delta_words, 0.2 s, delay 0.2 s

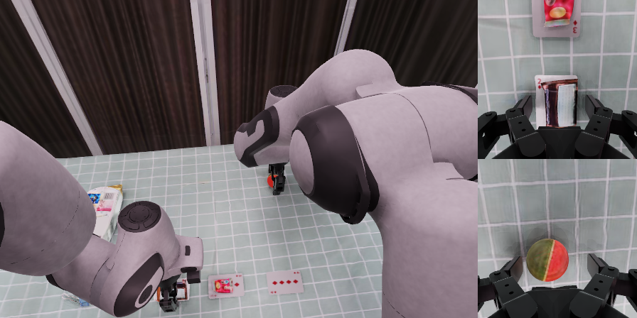R 100 778 592, 0 100 -3, 9 -3 -100, 78. L -162 788 278, 2 100 -1, 9 -1 -100, 66. Camera 809, -1 75 66, 100 1 0

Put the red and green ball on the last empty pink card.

R left 1 down 2 away 6 tipaway 1 tipleft 1 open 1 L left 38 up 61 near 4 cw 1 tipleft 1 open 1
